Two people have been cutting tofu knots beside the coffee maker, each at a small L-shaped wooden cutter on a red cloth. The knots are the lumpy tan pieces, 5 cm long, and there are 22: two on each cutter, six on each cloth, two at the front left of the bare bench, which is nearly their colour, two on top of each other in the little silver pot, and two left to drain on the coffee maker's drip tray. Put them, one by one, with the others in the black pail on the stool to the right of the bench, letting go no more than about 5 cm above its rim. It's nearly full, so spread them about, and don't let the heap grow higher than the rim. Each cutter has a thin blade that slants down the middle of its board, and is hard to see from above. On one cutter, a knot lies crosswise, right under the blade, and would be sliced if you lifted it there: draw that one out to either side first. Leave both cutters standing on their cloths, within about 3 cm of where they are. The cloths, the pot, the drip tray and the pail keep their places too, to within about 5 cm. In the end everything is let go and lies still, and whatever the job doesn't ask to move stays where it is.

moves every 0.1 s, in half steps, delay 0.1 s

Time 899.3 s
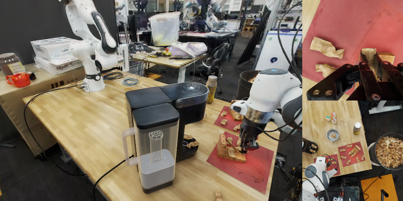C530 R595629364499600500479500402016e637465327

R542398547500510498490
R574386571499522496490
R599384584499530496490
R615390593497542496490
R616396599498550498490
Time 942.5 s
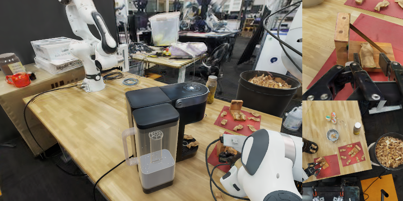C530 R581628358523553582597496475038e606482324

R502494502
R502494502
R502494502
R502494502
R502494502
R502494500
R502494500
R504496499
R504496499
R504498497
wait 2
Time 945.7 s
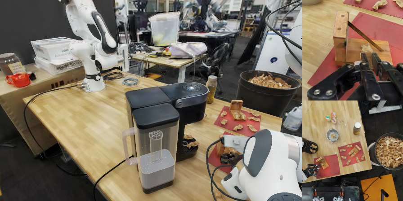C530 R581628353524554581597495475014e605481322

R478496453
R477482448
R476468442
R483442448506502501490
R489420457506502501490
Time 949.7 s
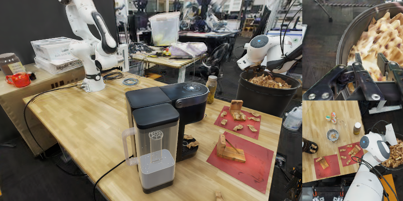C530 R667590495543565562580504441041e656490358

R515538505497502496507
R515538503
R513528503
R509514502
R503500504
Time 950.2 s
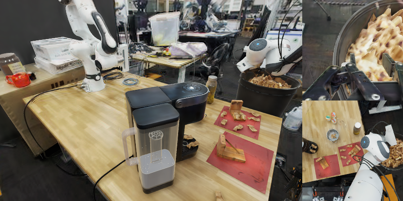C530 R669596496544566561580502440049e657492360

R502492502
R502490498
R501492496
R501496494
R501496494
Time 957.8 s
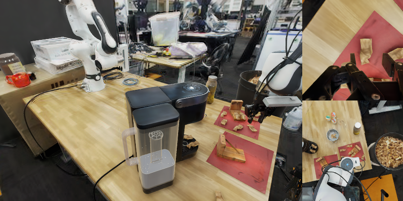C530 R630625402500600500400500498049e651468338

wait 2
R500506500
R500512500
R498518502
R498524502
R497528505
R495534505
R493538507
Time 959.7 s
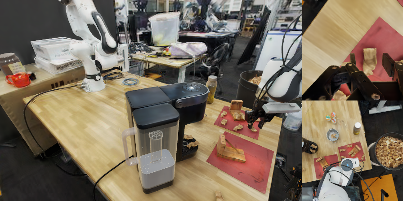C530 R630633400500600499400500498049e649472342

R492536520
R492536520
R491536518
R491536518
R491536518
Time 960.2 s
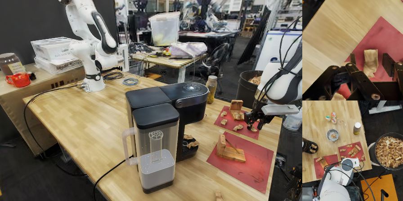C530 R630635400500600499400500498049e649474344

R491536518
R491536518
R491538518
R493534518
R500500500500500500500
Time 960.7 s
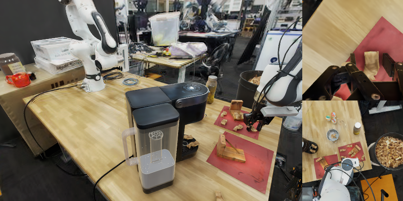C530 R630637400500600499400500498049e649475345

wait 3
R496494509
R491488518502498502500
R489488518
R491490514
R494496511
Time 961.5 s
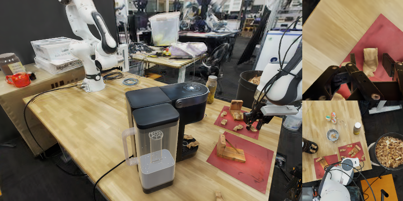C530 R630635402500600500400500498049e649474345

R495500507
R495502505498498498460
R495502505498498498460
R495502505498498498460
R497504507498500500465
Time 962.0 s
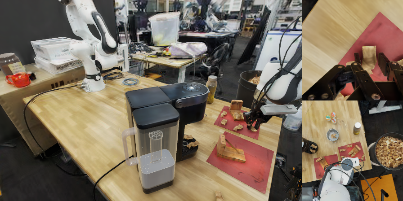C530 R629634402500600500400500497026e649474344

R499504504500500500474
R500506502500500500483
R500506500500500500484
R500506500500500500484
R500506500500500500484
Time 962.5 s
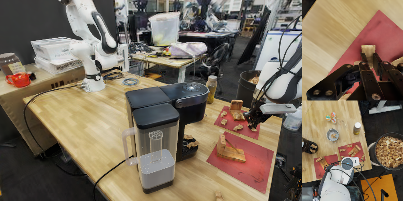C530 R629635402500600500400500497016e650473344

R500506500
R500506500
R500504502
hold
R500478502
R500454502
R503406504500504500490
R505360503502506500490
R522324516502510502490
R535304521504514501490
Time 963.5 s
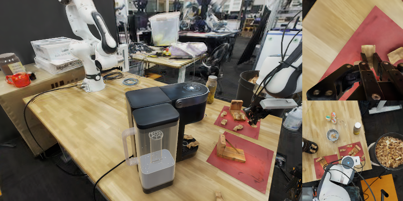C530 R629624406500600500400500500016e652469338

R563316540503514504490
R585336556503514504490
R602368579503514505490
R609396596503516505490
R614420610503516505490
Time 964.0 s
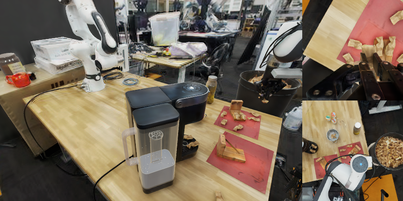C530 R648593421501600504401501514016e658460325

R615434615502516508490
R615450624502516510490
R614462630502516510490
R617482635502516510490
R618498639502516510490
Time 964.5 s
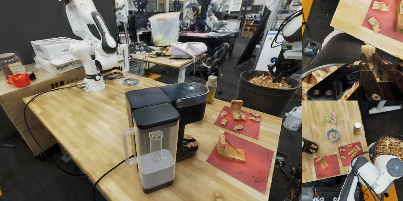C530 R670583440501600507404499527016e663464331

R619516643502514510490
R617526646502514510490
R616538648502512510490e541620620
R616546650504510509490e543638620
R600556639504506509490
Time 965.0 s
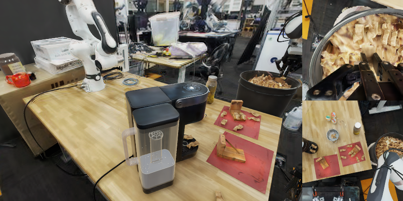C530 R695587462500600508408497539016e671478347

R585564628504502509490
R558562603504498507490
R537554580504496507490
R513532556503494505533
R498512539503494505533
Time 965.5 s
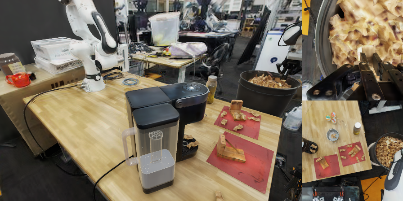C530 R709599477499600508410496544016e677497360

R489496527503494505532
R487488517503494505523
R486486513503494505514
R486490509501494506505
R487494507501494506500
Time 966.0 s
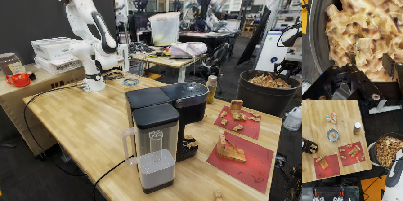C530 R709598480498600510410494543048e678501362

R493498504
R496502503
hold
hold
hold
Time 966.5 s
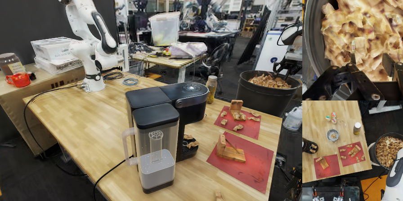C530 R708598480496599510409492541048e678502362

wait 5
R489484486
R476468474500504500500
R448450445498508500500
R421436414498512500500
R395432383496518499500
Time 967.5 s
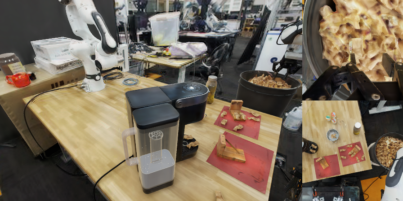C530 R702594477495599509410492542048e674494358

R375434358496524499500
R364446342496528499500
R360458332498530498500
R358478331498532498500
R356492335497534496500
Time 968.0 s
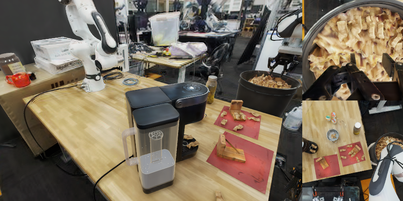C530 R680586460495600506416493554048e665477347

R356510343497536495500
R358524353499536494500
R362538361499534494500
R365548368501534494500
R372556371500534492500
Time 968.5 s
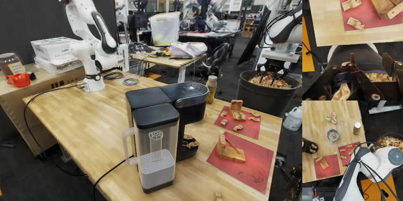C530 R649593436496600501431496572048e655466335

R373562375501532494500
R375568378501530494500
R378572380503530495500
R385578385503526495500
R389586386503524495500
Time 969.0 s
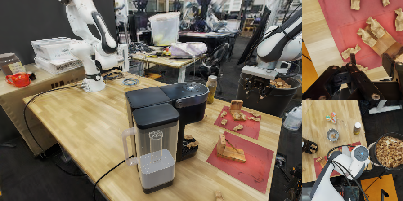C530 R628606418498600498444500583048e647465332

R407590405503520495500
R421596420504516497500
R447586448505512497500
R467574466506508499500e463530528
R482546481506504499500
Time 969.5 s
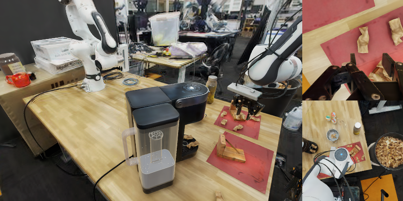C530 R614622405500600498452502588048e640468334

R492524489
R493506493
R491498496504504501500
R491496496504504501500
R489496494
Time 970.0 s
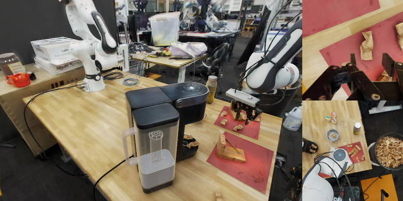C530 R614625404501600498452502588048e637470337

R489496494
R494496491
R498498490
R502498491
R505496495
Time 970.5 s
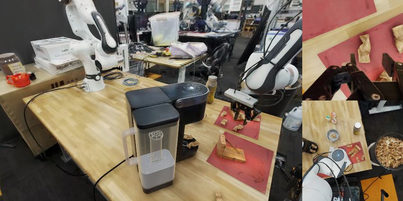C530 R612625404500600500453500588048e637470336

R504494497
R502494500
R502494500
R502496500
hold
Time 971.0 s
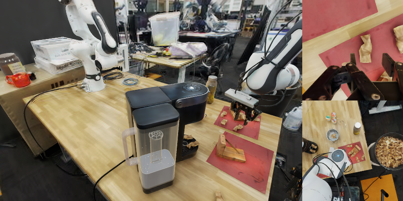C530 R612625404500600500453500588048e637470336

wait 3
R502526502500498500500
R502550502
R500564502
R499576504
R495564507
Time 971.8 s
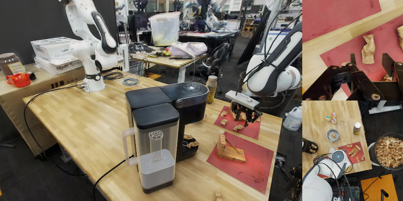C530 R614629402501600500454500589048e637471338

R492546510
R489530515
R487518517
R487516519
R489516517
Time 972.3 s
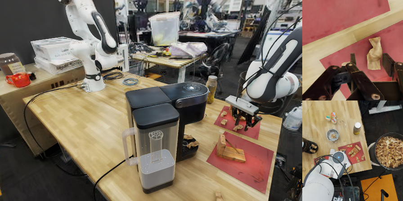C530 R614633402501600500453500589048e635474341

R491516514500496502460
R494516509500496502460
R497512505500496500460
R500506502500498500465
R500500500500498500474
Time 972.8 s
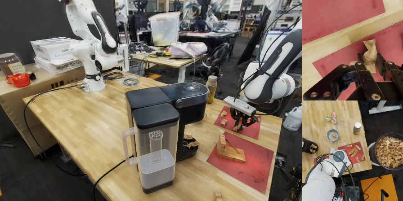C530 R612635404500600500453500588016e635476343

R502496500500498500484
R502494498500500500484
R502494498500500500484
R502494498
R502494498
R502494498
R502494498
R504470497
R505446497
R527404491500494500490
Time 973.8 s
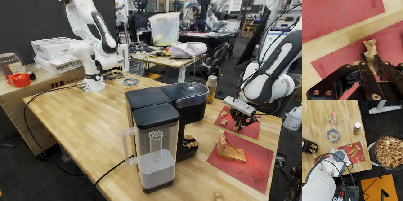C530 R612633405499600501452499588016e637473340

R553372479498490498490
R593350483496484499490
R621338492495480497490
R640348516495474497490
R646362538497470496490
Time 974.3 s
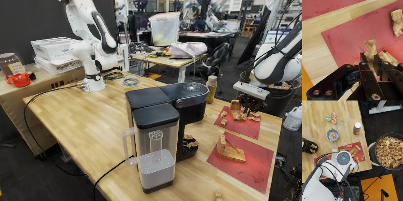C530 R625611409499600501444498583016e645464330

R644386558497468496490
R640404576495466497490
R636420595495464497490
R632428608495462497490
R632440616493462497490
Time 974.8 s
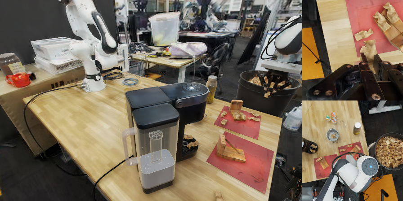C530 R652591423499600503428497569016e655460324

R633454624493462497490
R636474628493464497490
R641492631494466499490
R640524618492470500490
R641550610492472500490
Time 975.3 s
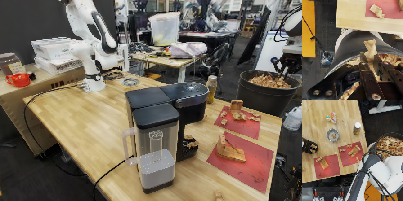C530 R679581443500600503414499551016e662466334

R624580589492478502490
R609600574492482502490
R575596556492488502490e524590589
R548584547494490501490e514578571
R519554535496494501532
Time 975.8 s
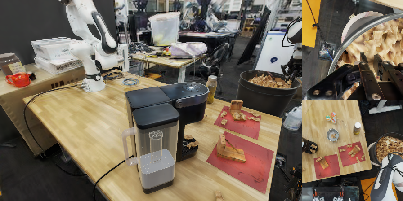C530 R701596454500600501409500541016e669478348

R503528526498496500532
R498510519498498500532
R497502513498500500523
R496504509498500500514
R497508505496500501505
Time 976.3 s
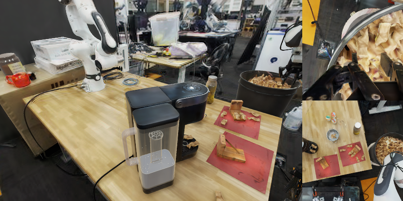C530 R701597457500600502408500540049e669482352

R496510501
R498508500
R498506502
hold
hold
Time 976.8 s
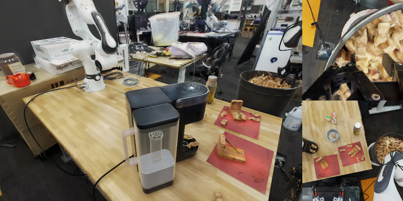C530 R701599457500600500408500540049e669483353

hold
R502498498
hold
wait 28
R486484493502498500500
R472468483502494500500
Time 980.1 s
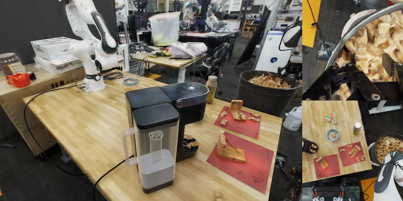C530 R701598457500600499408500540049e668481351

R443444461504484501500
R418428439506476499500
R393430414508462498500
R375438397511454496500
R367478386513444493500
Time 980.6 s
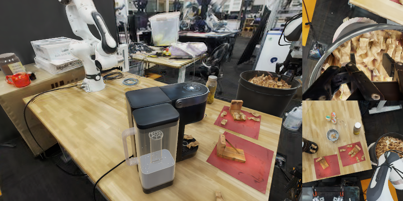C530 R685588449496600502404496526049e665472342

R366512382515440493500
R377558396515438493500
R391592414517438493500
R414624448516440491500
R431646479516444491500
